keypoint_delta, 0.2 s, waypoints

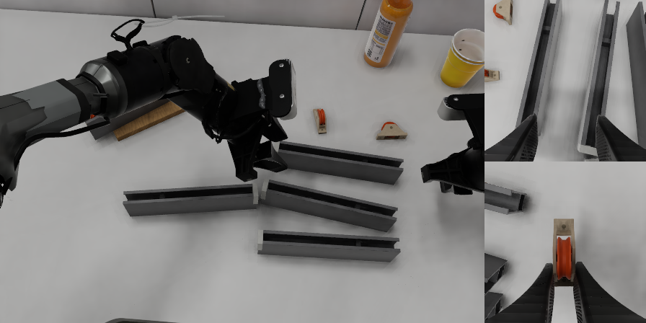R 300 594 282, -5 98 19, 100 3 8, 13. L 50 570 321, 60 80 -3, -3 -1 -100, 42. Camera 687, 0 88 47, 100 0 0

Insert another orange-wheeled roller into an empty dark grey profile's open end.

R502497490499499494472499500 L551509475494498480507500488
